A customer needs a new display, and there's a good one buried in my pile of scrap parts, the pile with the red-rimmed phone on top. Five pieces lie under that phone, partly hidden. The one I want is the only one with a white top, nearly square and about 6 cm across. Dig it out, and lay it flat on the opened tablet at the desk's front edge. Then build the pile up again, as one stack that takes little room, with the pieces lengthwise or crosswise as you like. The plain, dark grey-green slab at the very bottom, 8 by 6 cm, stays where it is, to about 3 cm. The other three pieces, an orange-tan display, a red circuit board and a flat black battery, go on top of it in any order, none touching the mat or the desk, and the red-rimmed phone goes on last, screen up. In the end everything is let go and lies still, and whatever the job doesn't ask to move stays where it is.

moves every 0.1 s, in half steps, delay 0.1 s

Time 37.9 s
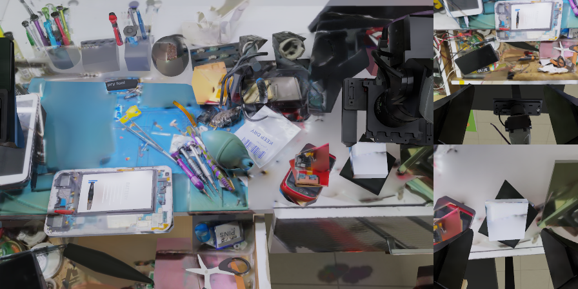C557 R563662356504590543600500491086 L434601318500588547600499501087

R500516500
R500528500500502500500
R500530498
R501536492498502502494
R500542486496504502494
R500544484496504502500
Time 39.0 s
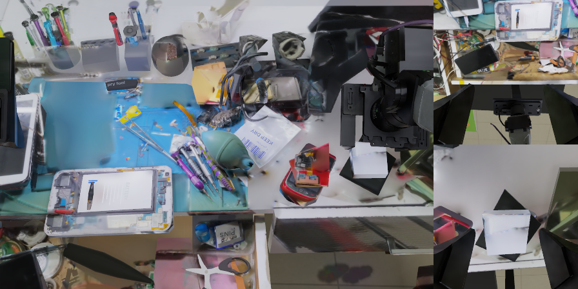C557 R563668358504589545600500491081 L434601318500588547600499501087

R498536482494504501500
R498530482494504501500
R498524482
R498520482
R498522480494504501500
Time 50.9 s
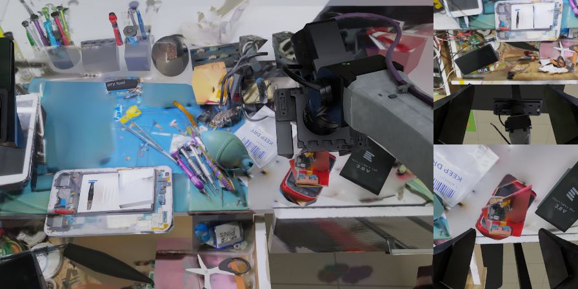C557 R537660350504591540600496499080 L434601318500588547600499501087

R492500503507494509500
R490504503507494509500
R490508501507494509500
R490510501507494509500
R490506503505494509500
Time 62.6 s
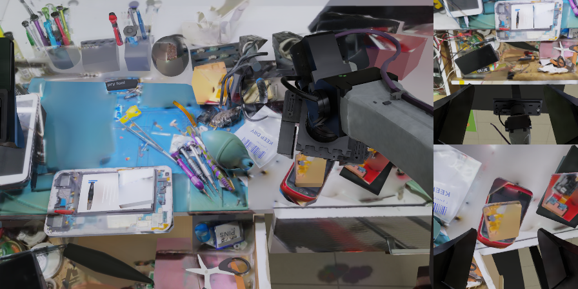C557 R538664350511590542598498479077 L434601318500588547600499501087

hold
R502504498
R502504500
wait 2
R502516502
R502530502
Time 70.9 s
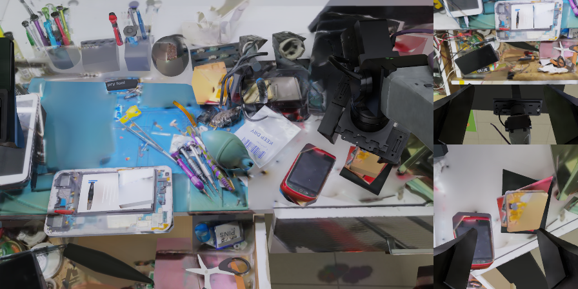C557 R555664354523590536586498449076 L434601318500588547600499501087

R425466485504500500505
R435464490
R458464497506504501500
R470474500506504501500
R476486501506504501500
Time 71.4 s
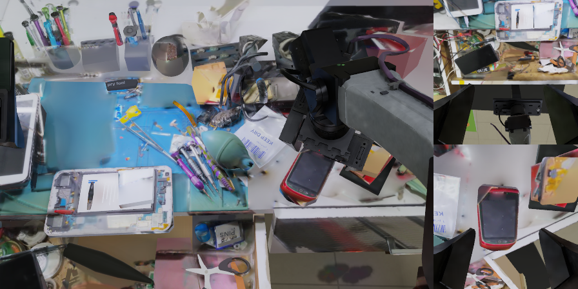C557 R541664351522591536587498451081 L434601318500588547600499501087

R476492499
R474498499
R480498500502500500500
R490504501
R496510502
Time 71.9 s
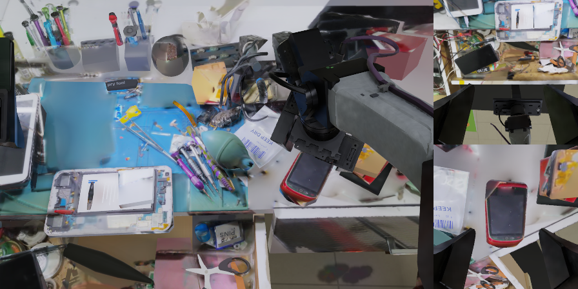C557 R538663350522590537587499451081 L434601318500588547600499501087

R496516502
R498520500
R498520502
R498516502
R498510502
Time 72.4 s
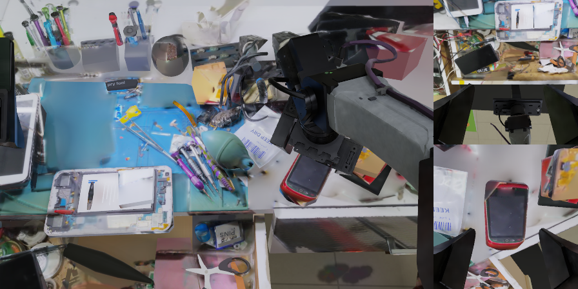C557 R538666350522590537587499451081 L434601318500588547600499501087

R498506502
R498506500
R498506500
R498506500
R498504500
R498504500
hold
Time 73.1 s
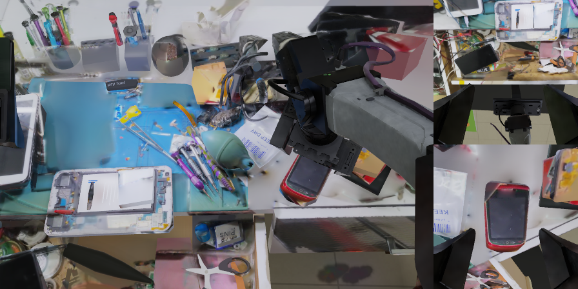C557 R538667351522590537587499451081 L434601318500588547600499501087

hold
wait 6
R500514500
R500526500
R500526500
R500530500
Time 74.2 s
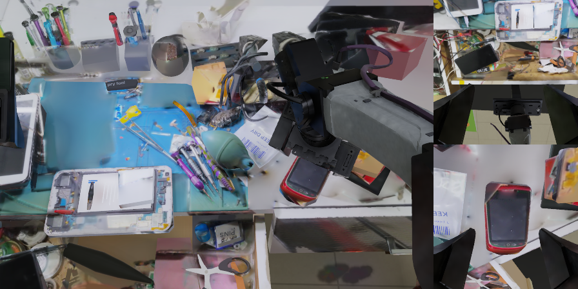C557 R538669350522590537587499451081 L434601318500588547600499501087

R500526502
R500524502
R500522502
R500516502
R502514502502500500505
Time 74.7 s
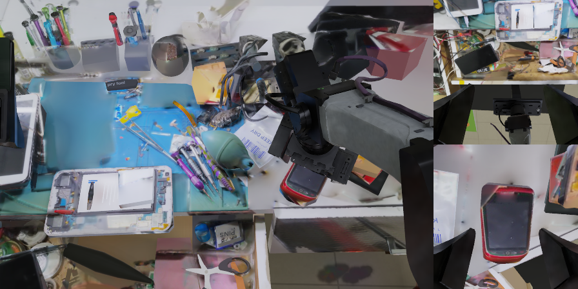C557 R538674350522590537587499451081 L434601318500588547600499501087

R502516500
R502520500
R502518500
R502512500
R502506500
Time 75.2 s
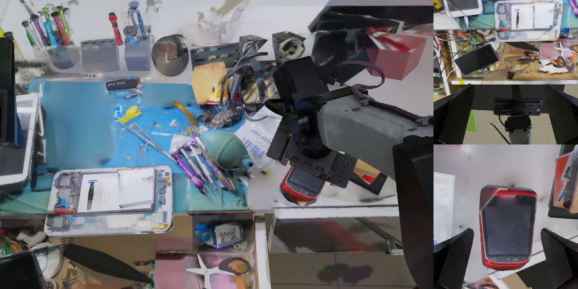C557 R538676351522590537587499451085 L434601318500588547600499501087

hold
hold
R502502498
hold
hold
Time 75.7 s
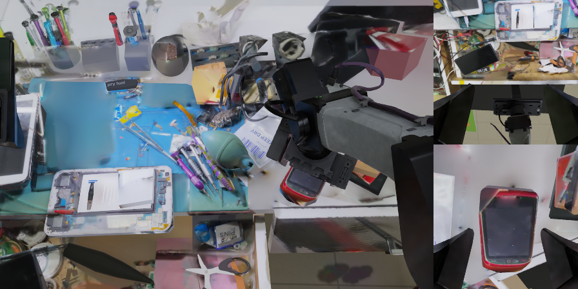C557 R538677351522590538587499451085 L434601318500588547600499501087

hold
R502500498500498500463
R502500498500498500463
R502500500500500500478
R500500500500500500484
R500498500500500500484
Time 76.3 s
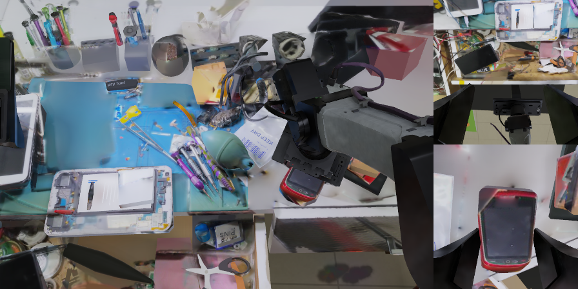C557 R538677351522590538587499451065 L434601318500588547600499501087

R500498500500500500484
R500480500
R500460500
R504426500
R506392503
R535374512
R564364518508504503490
R589392517508506503490
R595426511504506502490
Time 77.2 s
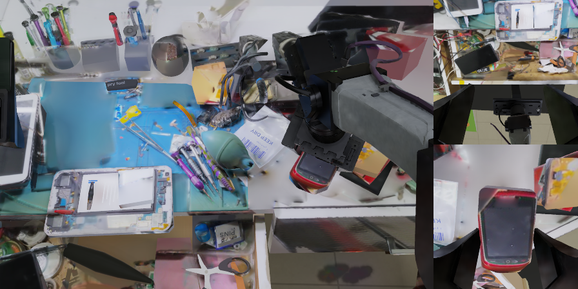C557 R544666352525590536586497449065 L434601318500588547600499501087

R578452505
R566462508503498506490
R557464515507496507490
R548466518507498507490
R530478520509496505490
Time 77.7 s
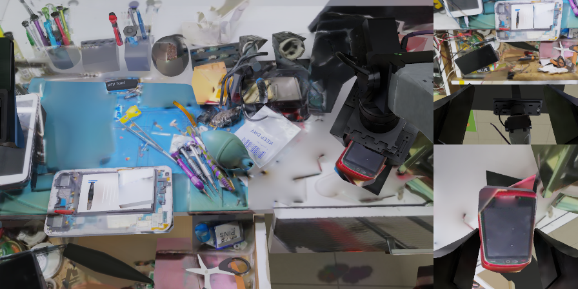C557 R562663352527591531582495443065 L434601318500588547600499501087

R510488521511494505490
R499496522511492505490
R498502518509494505490
R498500516509496505490
R498500518509496507490
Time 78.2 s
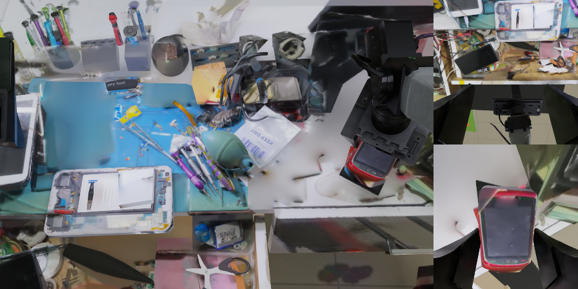C557 R565665352527591533583495444065 L434601318500588547600499501087

R496502518507496507490
R494504515507496507490
R494508515505496505490
R494510513505496505490
R494504513505498505490
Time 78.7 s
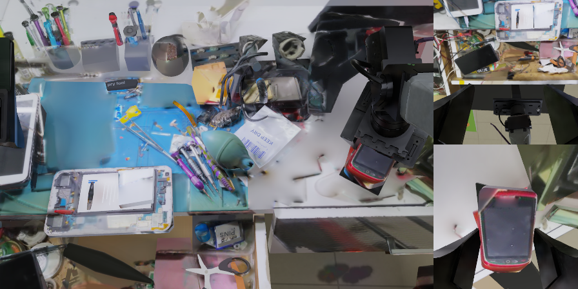C557 R565667353527590534583496444065 L434601318500588547600499501087

R494498513505498505490
R495496511503498504490
R495496509503498504490
R495496509503498504490
R495496509503498504490
R495496509503498504490
R495496509
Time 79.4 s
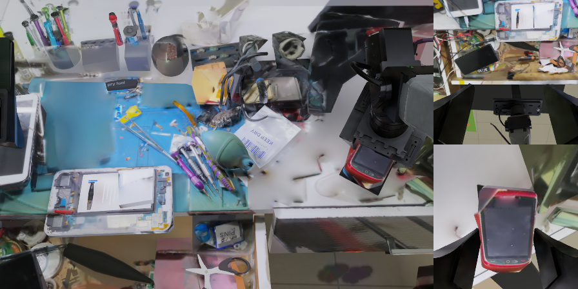C557 R565668354526590535583497444065 L434601318500588547600499501087

R497496508
R499496506
R500496504
R500496504
R500496504
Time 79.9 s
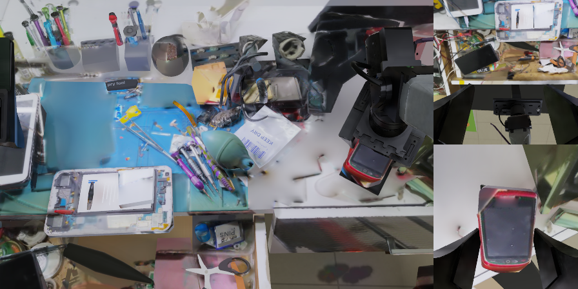C557 R565668354525590536583499445065 L434601318500588547600499501087

R500496504
R500496504
R502496504
R502496504
R500496504
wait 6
R500500498500500500523
R502500498500500500523
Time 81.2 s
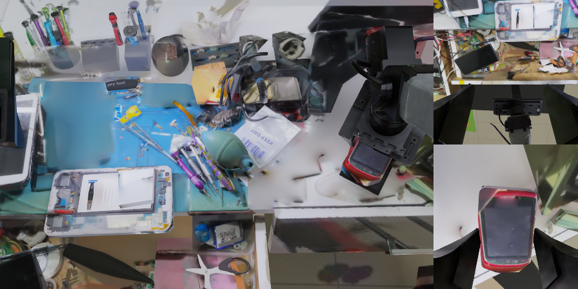C557 R565667355525590536583499445067 L434601318500588547600499501087

R500500498500500500518
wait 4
R500480498
R500460498
R499426488
R499402474500500498500
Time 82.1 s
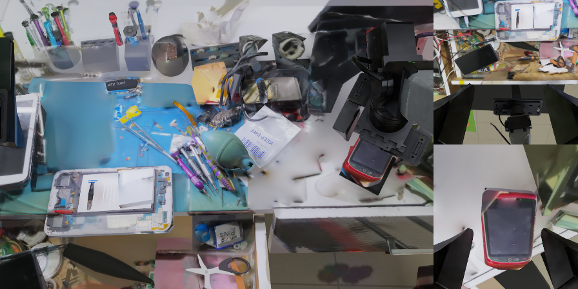C557 R565665356525590537583500445087 L434601318500588547600499501087

R497410441509500493500
R497426425516500488500
R499454421514500486500
R497478437512502483500
R497490455512502483500
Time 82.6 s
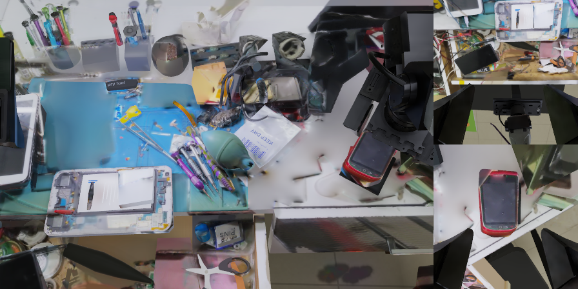C557 R564651347527586544584502445087 L434601318500588547600499501087

R501492462512502485500
R504486468514504488500
R505484478513504490500
R502486482511504489500
R502490480509504491500
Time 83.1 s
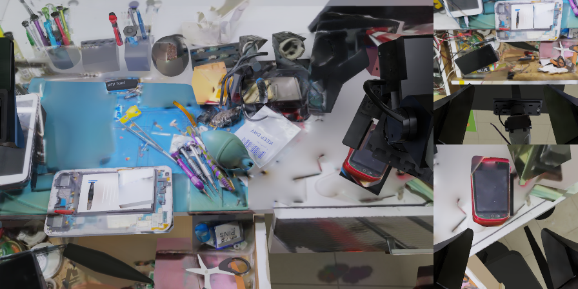C557 R564650341531582549584501446087 L434601318500588547600499501087

R501492478509504491500
R503490476511504491500
R502490480509504491500
R502492486509504493500
R503494492507504495500
